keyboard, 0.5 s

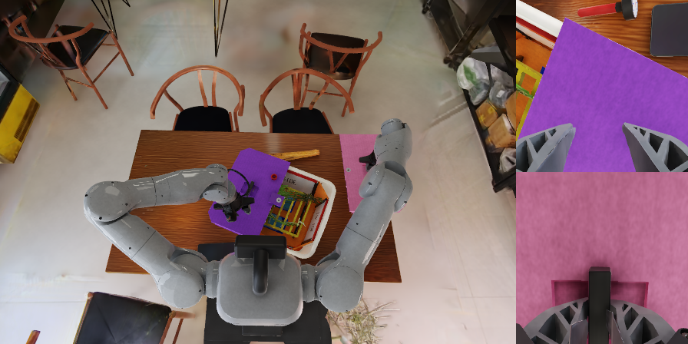R 456 1154 614, -1 100 -2, -100 -1 2, 14. L -78 1118 412, 26 96 -5, -96 26 -6, 36. Camera 1305, -1 89 47, 100 2 0

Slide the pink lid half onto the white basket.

R> a54 r41 s120 k3 q1 j3 x14 L> a19 f25 s80 k18 q28 l13 z9
